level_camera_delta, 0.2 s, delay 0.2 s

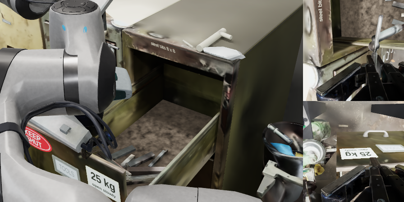R -135 533 618, -7 98 17, -84 -15 53, 1. L -151 496 1078, 35 86 36, -48 50 -72, 10. Camera 1983, 0 55 84, 100 0 0

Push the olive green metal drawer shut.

R485551488498505480499 L467486523514480511491
